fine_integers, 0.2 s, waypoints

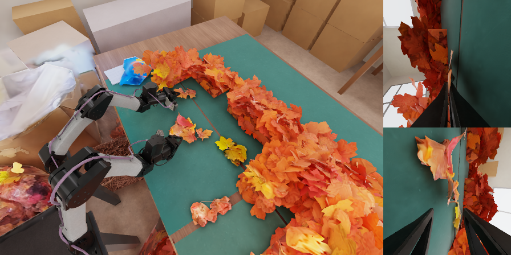R 506 -37 70, 85 21 -48, 50 -1 87, 49. L 686 245 49, 96 -11 -24, -24 5 -97, 2. Camera 323 -406 838, 31 44 -84, 81 -58 0
50602,-3712,7033,15285,17205,11209,4872,68605,24526,4883,-13066,14889,-11435,191

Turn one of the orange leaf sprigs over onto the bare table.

50583,-3716,7027,15296,17187,11193,4774,68580,24017,5086,-12944,14880,-11766,0
